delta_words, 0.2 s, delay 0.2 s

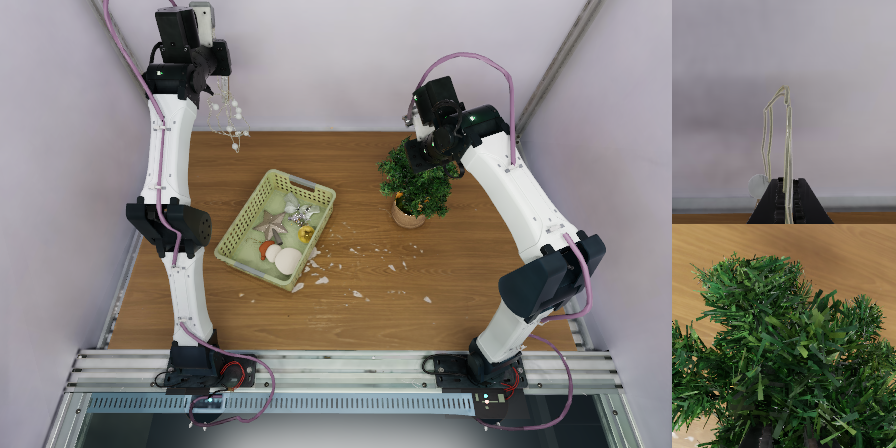R 194 589 520, 1 84 54, 94 -19 27, 10. L -272 472 732, 0 36 93, 100 1 0, 3. Camera 849, 0 86 51, 100 0 0

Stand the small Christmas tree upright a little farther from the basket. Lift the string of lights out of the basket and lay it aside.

R left 1 down 2 tipnear 1 close 10 L down 6 away 2 tipnear 1 close 3
